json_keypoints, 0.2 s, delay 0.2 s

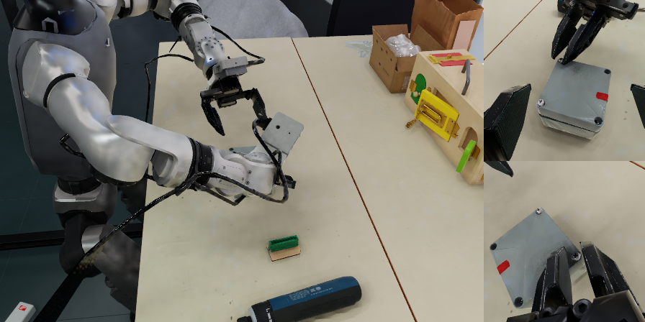R 323 -116 72, 28 77 -57, 93 -35 -2, 14. L 278 -43 111, 31 -87 -39, -94 -34 2, 78. Camera 224 -698 580, 6 76 -65, 100 -8 1
{"right": {"points": [289.2, -208.2, 140.1, 307.4, -109.8, 71.8, 338.7, -121.7, 71.2]}, "left": {"points": [241.0, 61.4, 157.7, 232.1, -59.5, 111.7, 324.4, -25.7, 109.9]}}

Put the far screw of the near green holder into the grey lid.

{"right": {"points": [281.6, -231.2, 176.6, 282.6, -127.1, 107.4, 348.5, -151.9, 106.8]}, "left": {"points": [241.1, 61.5, 157.6, 231.9, -59.6, 111.5, 324.8, -25.4, 109.7]}}
